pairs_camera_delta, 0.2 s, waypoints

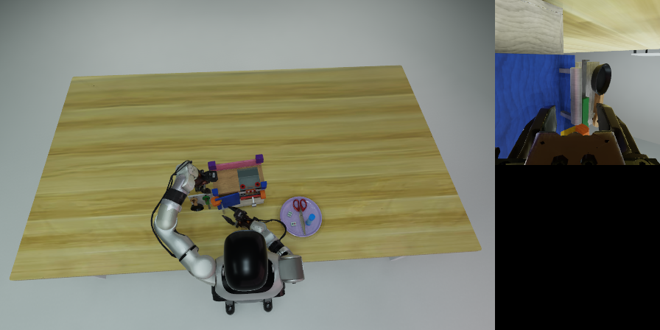R -90 209 1227, -85 -36 40, -51 76 -40, 38. L -154 89 1112, 37 38 85, -16 -87 46, 38. Camera 1299, -1 -46 -89

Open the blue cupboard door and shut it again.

R: position x=-15 y=-5 z=+9 rotation rx=-0.1 ry=+0.5 rz=+0.0 grip=+2 | L: position x=+0 y=+0 z=+0 grip=+1
